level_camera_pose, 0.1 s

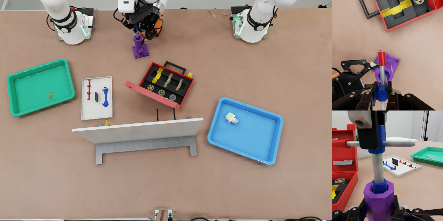R -162 953 738, -47 29 -83, -87 0 49, 45. L -162 848 734, 0 100 -3, -75 -2 -66, 21. Camera 1043, -1 94 33, 100 1 0
R459738435453529417413500549045 L459712434500600497425498434021

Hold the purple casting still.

R460738435453529417413500549005 L459713435500600500426500433042
